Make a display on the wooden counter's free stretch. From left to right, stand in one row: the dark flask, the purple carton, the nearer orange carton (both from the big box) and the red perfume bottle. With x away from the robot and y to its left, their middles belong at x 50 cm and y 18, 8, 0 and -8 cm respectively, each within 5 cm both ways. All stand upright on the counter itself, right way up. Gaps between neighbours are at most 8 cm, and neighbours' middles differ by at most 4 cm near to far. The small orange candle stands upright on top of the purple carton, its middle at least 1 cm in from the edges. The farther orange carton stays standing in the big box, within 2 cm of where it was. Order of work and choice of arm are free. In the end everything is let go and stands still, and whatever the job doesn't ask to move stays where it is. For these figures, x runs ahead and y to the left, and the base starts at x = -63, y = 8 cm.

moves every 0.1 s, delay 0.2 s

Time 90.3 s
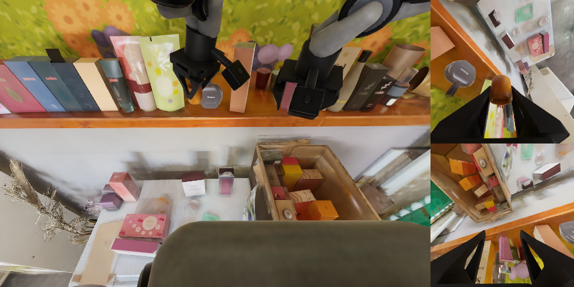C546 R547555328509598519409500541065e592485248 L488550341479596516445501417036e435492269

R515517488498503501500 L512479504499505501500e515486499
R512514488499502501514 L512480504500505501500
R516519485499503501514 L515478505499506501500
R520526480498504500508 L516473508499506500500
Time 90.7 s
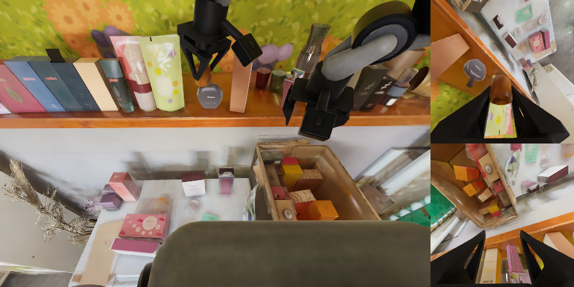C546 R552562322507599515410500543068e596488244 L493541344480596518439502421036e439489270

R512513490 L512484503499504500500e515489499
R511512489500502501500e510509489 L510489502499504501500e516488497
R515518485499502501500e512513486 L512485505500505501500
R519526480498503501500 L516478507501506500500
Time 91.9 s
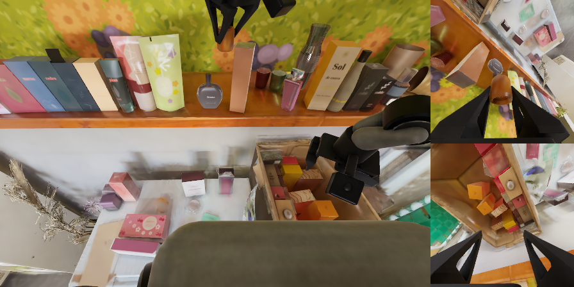C546 R568586305504599510414499552078e605500228 L506525352484597520426502432036e453483274

R511515487 L511490503501503501500
R510515488499501501500 L512492503500504500500
R514521485498502501500 L512491506500504500500
R518528478497503501500 L513490507500504500500e519496503
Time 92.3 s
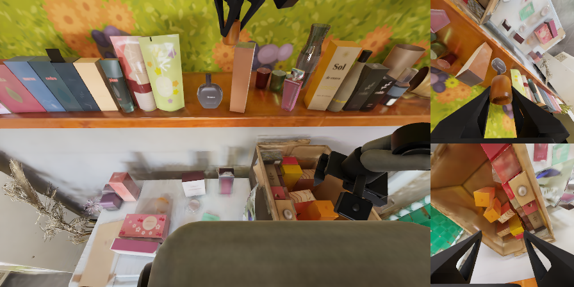C546 R574594298504600506417500555078e607503224 L509522354484596521423501436036e458482275

R513516488 L508497504499503501500e518495499
R510517489499502501500 L510496505500503501500
R513523487499502501500 L516492508500505500500
R516527482497503501500 L516494508500505500500
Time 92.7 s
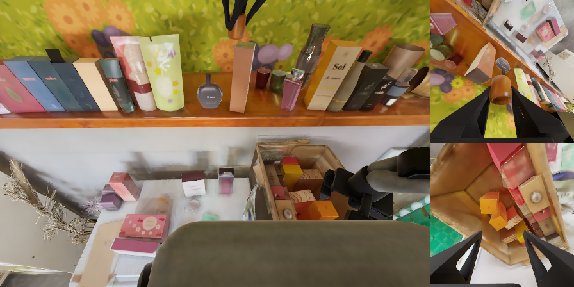C546 R578603292501600505418499557078e607506221 L513520357485597521421501439036e464481277

R513523487 L511499508499504501500e518500506
R510519492 L508499507499504502500e519499503
R508517492499501500500 L509497505500503501500
R506513493 L512495502501503500500
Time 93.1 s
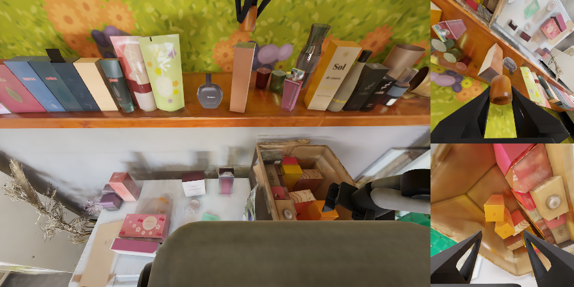C546 R583613286500600502420498560078e607506222 L517519362486597521417501444036e469482279

R506508496e506501504 L508496502
R504508496e506502505 L506498503500502501500
R502508495498501500500 L506498504500503501500e515499500
R499510492 L505500504e517499500
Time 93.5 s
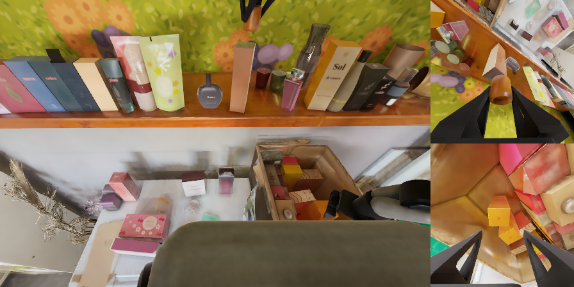C546 R585616286500600503420498560078e608506225 L521517363488597523416502446036e473483281

R501506499 L506500503
R501505499 L510497502500503500500
R502506498 L509497502500503500500
R502504498e504501503 L505498501e503500502
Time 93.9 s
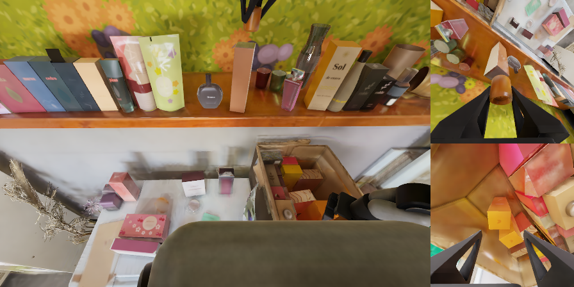C546 R585619284499600501421499561078e609506227 L523517364488597523415501448036e477483281

R503504499 L501501502
R501503497
R501503494
R502500499
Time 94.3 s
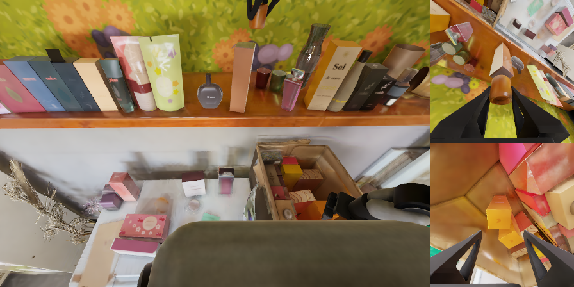C546 R585621284499600501420499561078e610507229 L524517365489597523414502449036e478483282

R502500499
hold
hold
hold
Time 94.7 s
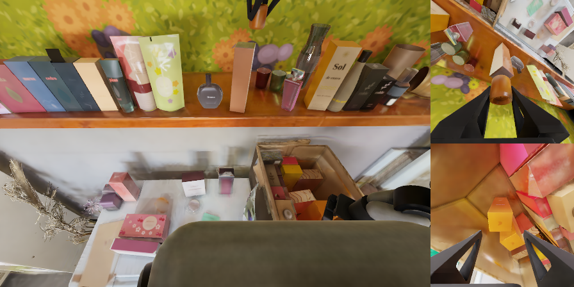C546 R585621284499600501420499560078e610507229 L524517365488597523414501449036e479484282

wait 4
L496504508
L491509515
R500509498 L490516517
R500517495 L493516514
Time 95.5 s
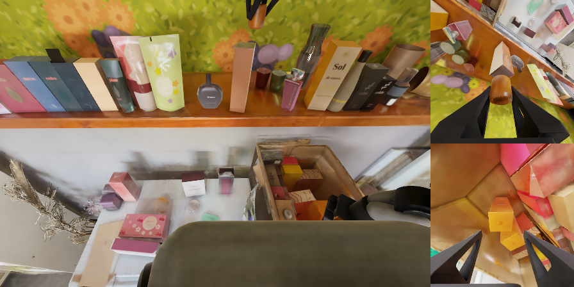C546 R585621284500600501420499560078e610507230 L522519368487596523414500449036e479485284

R498514495 L499510509
R499511500 L500507504
R500511502 L501506502e503498497
R499511501e506506510 L501505501e503498497
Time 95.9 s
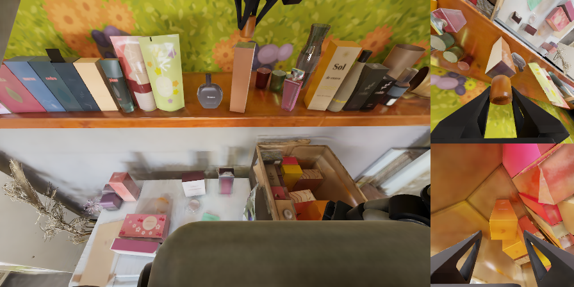C546 R586627282500600500421500561078e611508234 L520523372487597522414500449036e479487286

R498509500e506507507 L503503500
R499509495 L506500499
R499507490498502501500 L505500499
R500503501 L504500499
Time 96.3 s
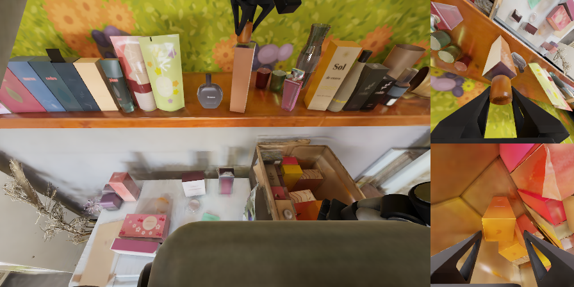C546 R585631282499600500420500560078e612510237 L519526372486597522414500449036e480487286

R500504502 L502501499
R500506501 L502502499
R498505501 L503501500
R498503501 L502500500
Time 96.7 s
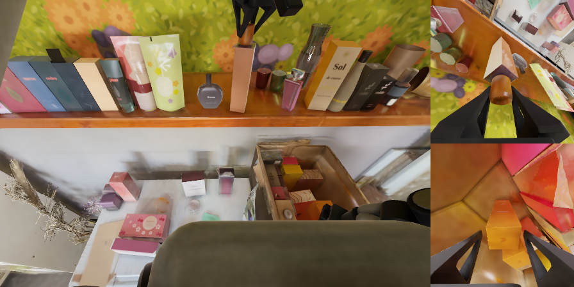C546 R586632282500600501421499562078e613510238 L520527372486597522413499450036e480487286

R499501502
R499500502
R499499502
R499499502
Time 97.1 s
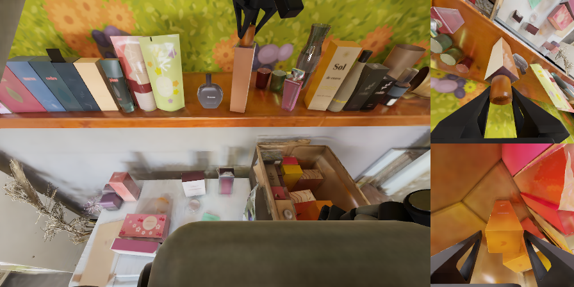C546 R586634282500600501421500562078e613511240 L521528372486596523413500450036e479487286

R499499502
R499499502
hold
hold
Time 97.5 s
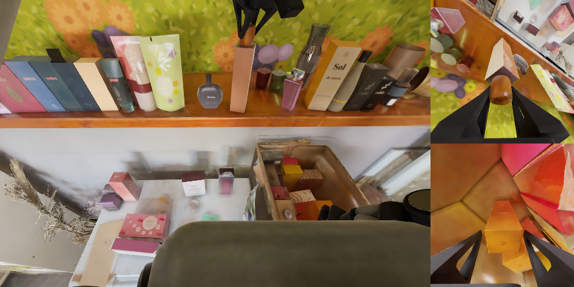C546 R586634282500600501421499561078e613511240 L521528372487597523414501450036e479487286

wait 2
R500499500500500500495 L500499500500501500525
R500499500500500500495 L500499500500501500525
R500499500500500500490 L499498500500500500517
R500500500499500500490 L499498501
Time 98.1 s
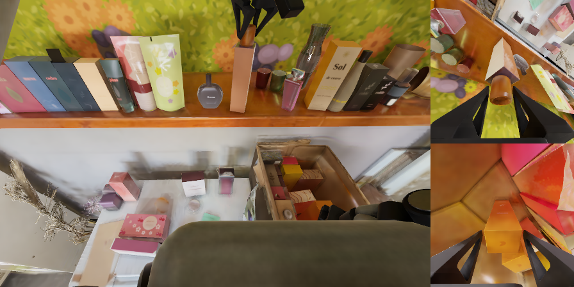C546 R585634283499600501421499561073e613511240 L521528372488597523413501450059e479487286

R500500500499500500490
R500499500500500500490
R499499499500500500490
R500499499500500500490
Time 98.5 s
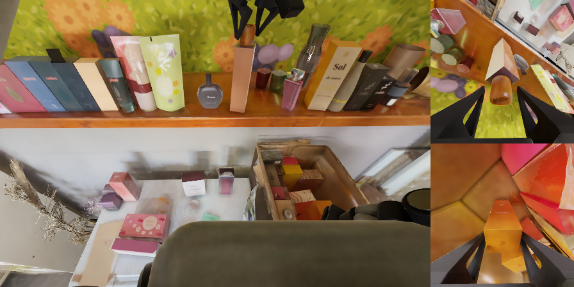C546 R586634283500600501421499561057e613511240 L521528372488597523413501450061e479487286

R500499499500500500490
R500499500500500500490
R500499500500500500490
R500499500500500500495
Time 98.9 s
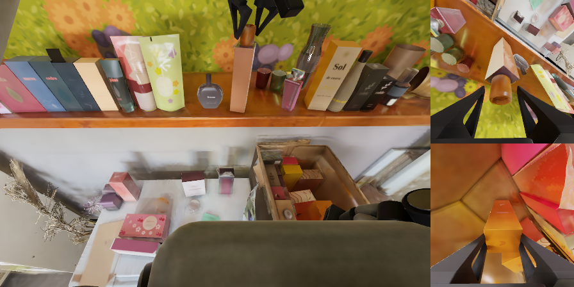C546 R586634283500600501421499561052e613511240 L521528372488597523414501450061e479487286

R500499499500500500495
R500487500500500500495 L503491493
R500475500500500500505 L507482486
R500462502 L511470475
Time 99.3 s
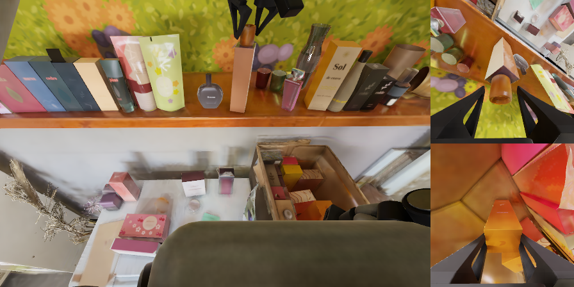C546 R586633282500600500421500561052e612510237 L521527372487597522414500450061e479486285

R502456504 L512462469
R502456505 L501466470501501499500
R502459503 L491475472
R501469502 L487483480
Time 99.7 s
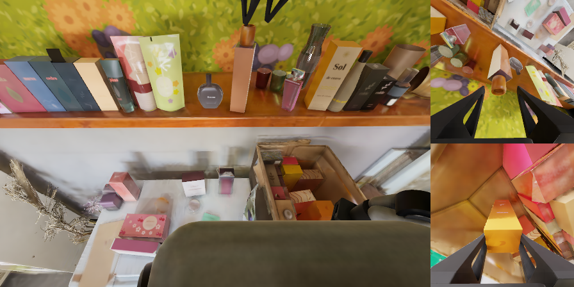C546 R585618282500600499420500560052e609507225 L525516360488597523412501452061e478482279

R501469502 L481491484501500500500
R500465501 L478495483
R500464502 L477494485500501499500e485492478
R500467502 L473497488501502499500e484493479
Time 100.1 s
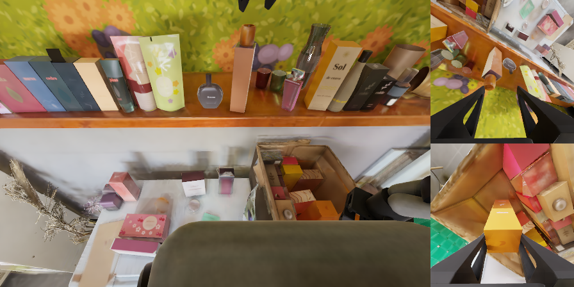C546 R585605282499600499421500561052e605506213 L518512353487597523412500452061e471478271

R500468501 L470501489501503499500
R499470502 L471503490
R499474503 L469504493501502498500
R498475504 L469506492501503499500
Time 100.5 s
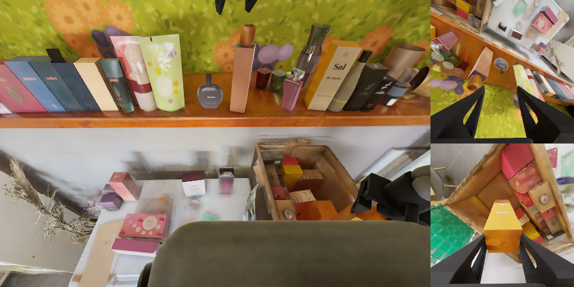C546 R586592283500600500421500561052e601505207 L506513348488597523411500455061e464476264

R497474505500501500500 L466507493501503499500
R496476507 L465507494
R495477509501501500500 L465508494500502500500
R494478510501501500500e503503500 L466508494500503500500
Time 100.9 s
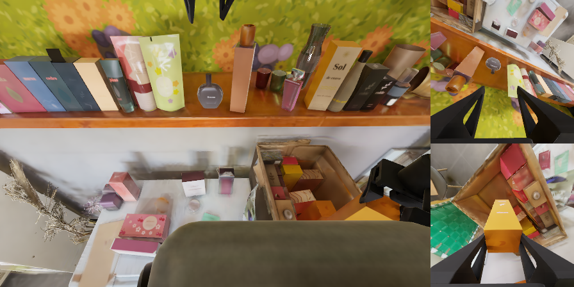C546 R585583284499600499422500562052e600505205 L493516346490597524409501459061e455477259

R491476514500502500500e506502505 L467510495501503499500
R491474519501503499500 L466511495501502499500
R493478518 L472509496500502499500
R491480519500502500500 L481507497
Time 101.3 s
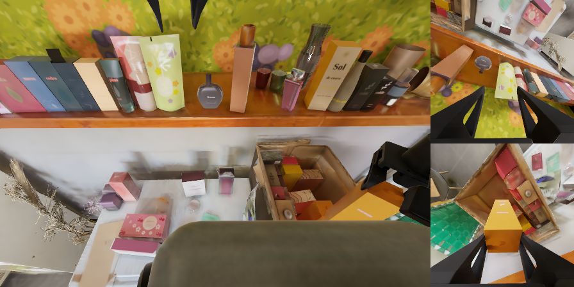C546 R582574289500600500424500564052e602505207 L479519343491596525407501462061e449479255

R487478523500504500500 L486507498
R488479525500504500500 L488506498500501500500
R487481523499503500500 L493504499
R488478526500504500500 L498502500
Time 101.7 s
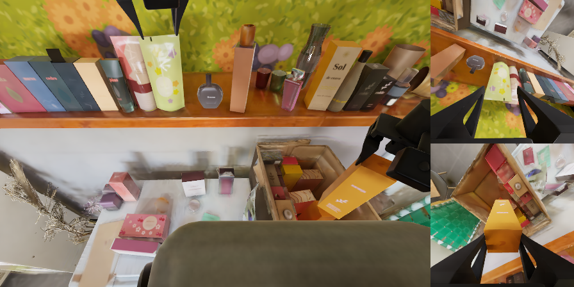C546 R578566298500600500426500568052e605503214 L472521343491596526407501464061e446480253

R487479524 Le506497499
R486480524500503500500 Le507496499
R486479525499504500500 L503499500
R487480523500503500500 L508496500
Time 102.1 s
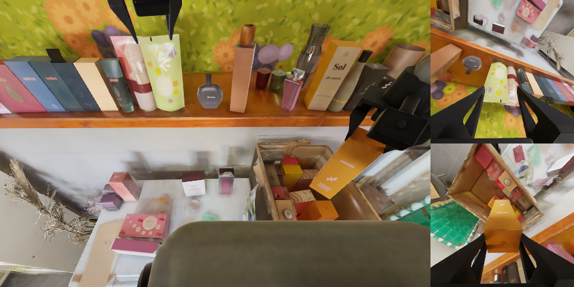C546 R573558308500600501430500572052e608500224 L468524343489597524407499462061e445480253

R487481524500503500500 L503499500
R486480525499504500500 L501501500
R487482523
R486483522500502500500
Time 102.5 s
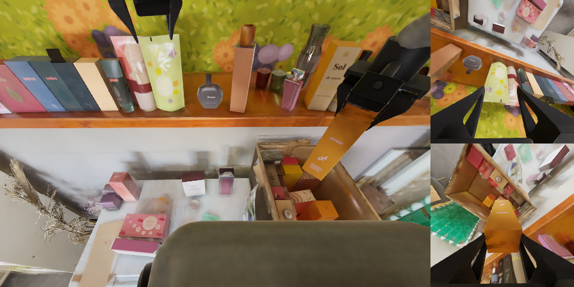C546 R569550318500600501435500576052e609498235 L471522343491596525407501464061e446480252

R485481525500504500500
R487483523500503501500
R486485522499502501500
R485483525499503500500
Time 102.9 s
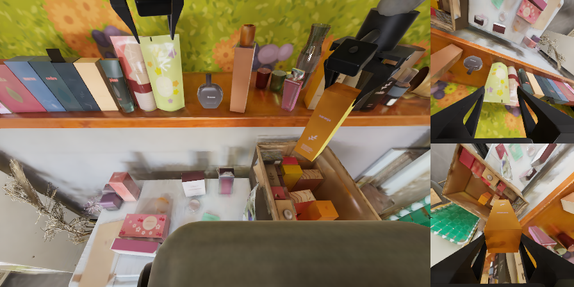C546 R564544326501600501438500578052e608497245 L471522343491596525407501464061e446480252

R486485522 Le506497499
R486489520500501500500 Le506497499
R488488523500503500500e486492523 L501498500
R487486527501504500500e483491524 L501498500
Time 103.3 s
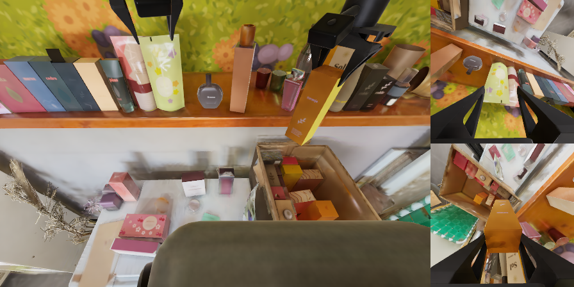C546 R559538335500600500440500580052e605496257 L470523343491597524407500463061e447479252

R484485525501502499500
R482486527501501500500
R484490529501502500500
R485493529501503499500
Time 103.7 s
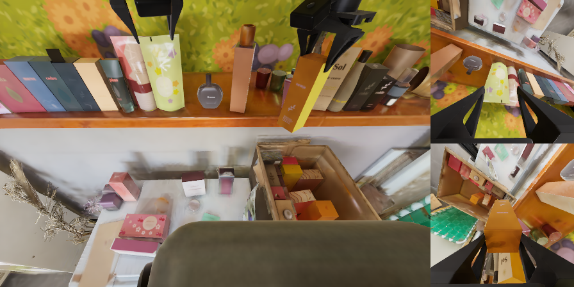C546 R554535346499600499444500583052e599494267 L471523343491596525407501464061e448479252

R484494527
R484495527501501499500
R485496527501501499500
R486498525500501499500e473496519
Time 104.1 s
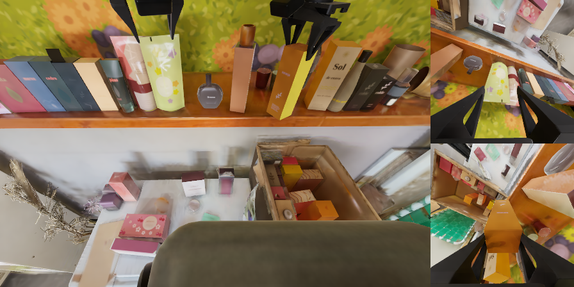C546 R549533358499600500448500585052e591493276 L471522343491596525407501464061e448479252

R487498521
R489496513
R491501509501500500500
R495505508
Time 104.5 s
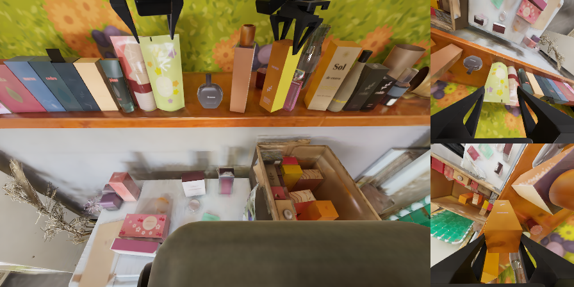C546 R545534366500600499449501586052e583493283 L471522343491596525407501464061e448479252

R496507508e488496502 Le505497499
R497506507e487494501 Le505497499
R496501504 L501498500
R492494504
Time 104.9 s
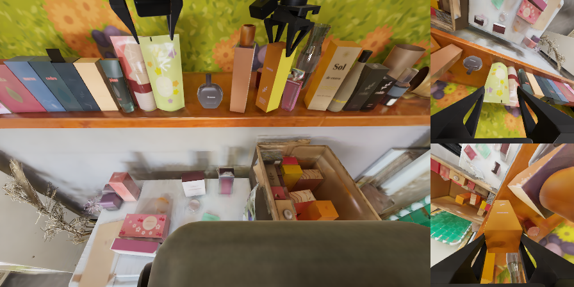C546 R545539369501600498451503587052e580493285 L470523343491597525407500463061e449479252

R495498502
R497501501
R498503501e493494497
R498503500e492494497
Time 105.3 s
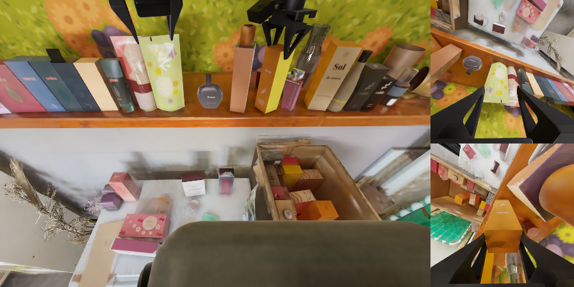C546 R544538370501600500450501587052e578493285 L471523343491596525407501463061e449479252

R498499501
R498499501
R497499501
R497500500
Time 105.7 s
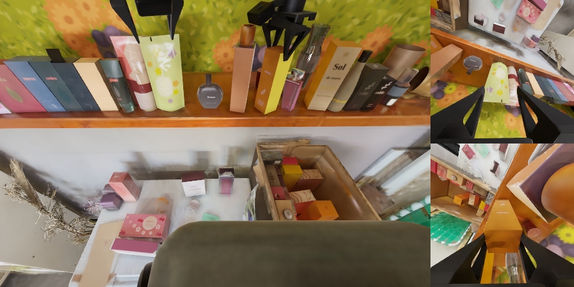C546 R544539370500600500450500587052e577492284 L471522343491596525407501464061e449479252

R497500500
R498499501
hold
hold
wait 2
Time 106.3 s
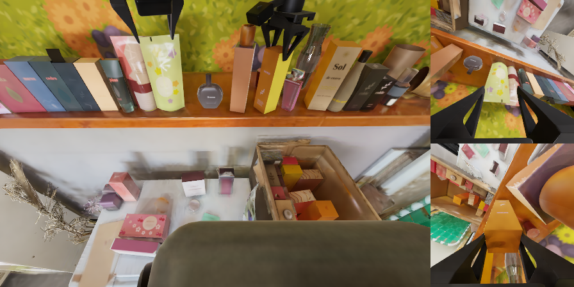C546 R543539370500600500450500586052e576492284 L471522343491596525407501464061e449479252

R500499500500500500519
R500500500500500500519
R500500499500500500513
hold
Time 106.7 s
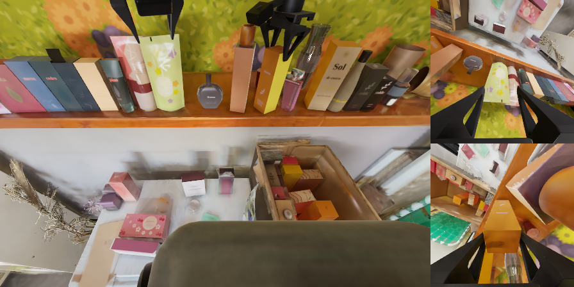C546 R543539370500600500450500586064e576492284 L471522343491596525407501464061e449479252

hold
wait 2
R501488500
R500477500
R502466496502501497500
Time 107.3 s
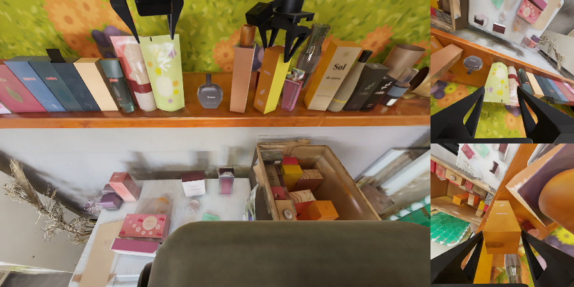C546 R543539370500600500449500586070e576491284 L471522343491596525407501464061e449479252

R501462491504500494500
R502465487505499491500
R504469486506500490500
R507475483506501488500e491480474
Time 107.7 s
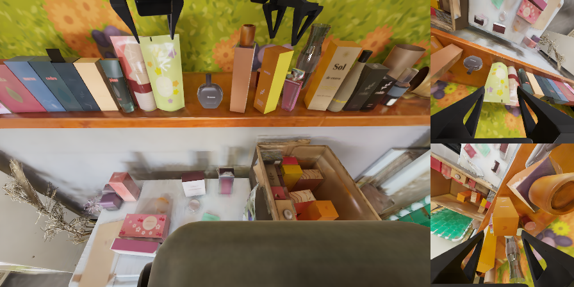C546 R543526367506600504449499586070e574487280 L471522343491596525407501464061e449479252

R512478481507502487500e491480470
R504478483508500489500
R499479485507499491500
R502488492504500495500
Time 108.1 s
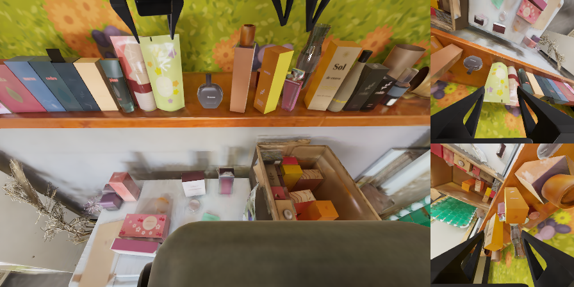C546 R545518360522597512449501586070e571481271 L471522343491596525407501464061e449479252

R506495499502501498500
R506499502
R505498502
R504498501
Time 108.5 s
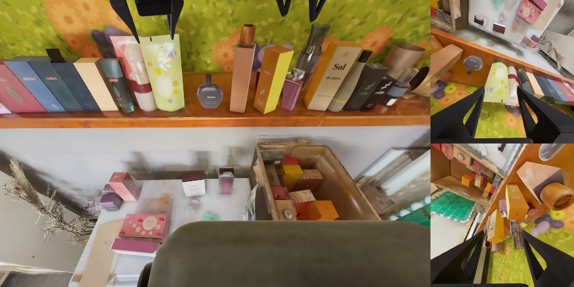C546 R545515357526595515448500586070e571479267 L471522343491596525407501464061e449479252

R504498501
R503499501
R502499501
hold
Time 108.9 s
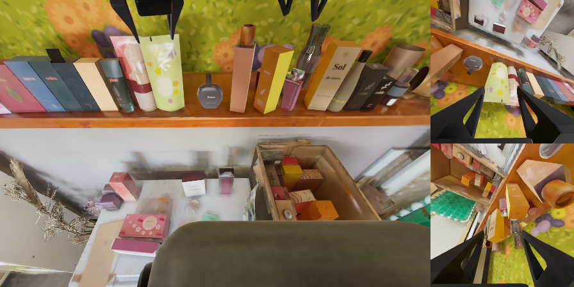C546 R545515358527595516449500586070e571479267 L471522343491596525407501464061e449479252

hold
hold
hold
hold
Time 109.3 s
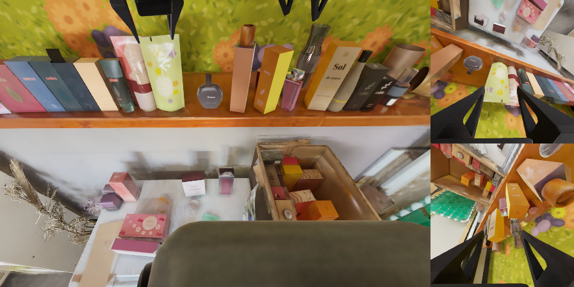C546 R546515358527595516449500586070e571479267 L471522343491596525407501464061e449479252

hold
hold
hold
hold
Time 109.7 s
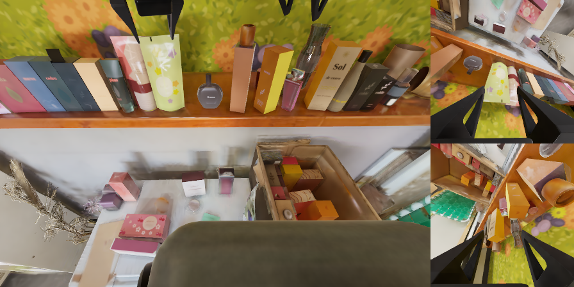C546 R546515358527595516449500586070e571479267 L471522343491596525407501464061e449479252

hold
hold
hold
hold
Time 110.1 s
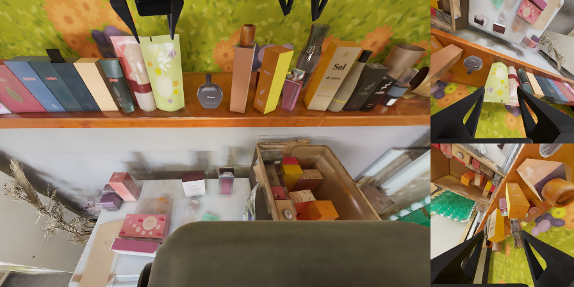C546 R546515358527595516449500586070e571479267 L471522343491596525407501464061e449479252

done
